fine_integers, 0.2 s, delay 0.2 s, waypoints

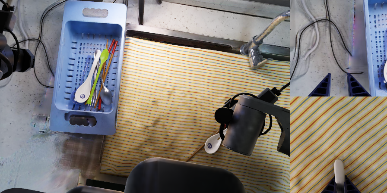R 323 -223 13, 26 -22 -94, -65 -76 0, 11. L 368 392 152, 37 1 -93, 1 -100 0, 24. Camera 133 29 1056, 20 3 -98, 16 -99 0
32286,-22283,1256,27993,-10259,4918,1094,36810,39199,15207,-30812,-121,-5927,2371

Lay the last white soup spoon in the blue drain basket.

32460,-21474,6048,27992,-10254,4898,0,36820,39237,15230,-30810,-141,-5930,2384
